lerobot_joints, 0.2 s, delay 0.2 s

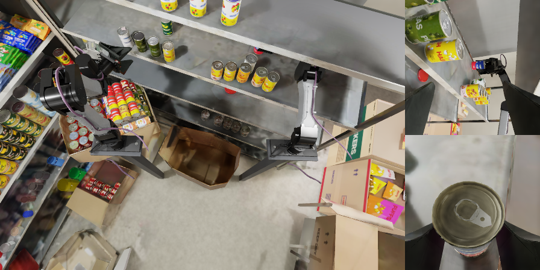R joints -4 165 151 -64 -77 -79, 559 -279 45, 11 97 -22, 99 -11 2, 57. L joints 16 91 24 62 43 -72, 372 357 154, 88 -47 -7, -6 -25 97, 86. Camera -248 24 881, 33 -1 -95, 2 -100 2
{"right_j1.pos": -3.7, "right_j2.pos": 164.8, "right_j3.pos": 150.8, "right_j4.pos": -64.0, "right_j5.pos": -77.1, "right_j6.pos": -79.0, "right_grip.pos": 66, "left_j1.pos": 15.7, "left_j2.pos": 91.5, "left_j3.pos": 23.6, "left_j4.pos": 62.5, "left_j5.pos": 43.3, "left_j6.pos": -71.9, "left_grip.pos": 99}

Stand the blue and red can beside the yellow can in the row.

{"right_j1.pos": 3.0, "right_j2.pos": 163.3, "right_j3.pos": 149.7, "right_j4.pos": -49.9, "right_j5.pos": -75.6, "right_j6.pos": -60.7, "right_grip.pos": 19, "left_j1.pos": 15.7, "left_j2.pos": 91.5, "left_j3.pos": 23.6, "left_j4.pos": 62.5, "left_j5.pos": 43.3, "left_j6.pos": -71.9, "left_grip.pos": 100}
